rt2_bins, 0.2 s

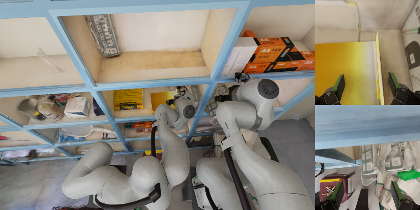R 350 -357 271, 47 -1 -89, 1 -100 2, 87. L 507 -113 38, 70 13 -70, 17 -98 0, 85. Camera -128 -15 984, 53 3 -85, 3 -100 -1

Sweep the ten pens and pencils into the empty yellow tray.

0 128 128 128 128 128 128 0 129 127 128 128 127 128 123
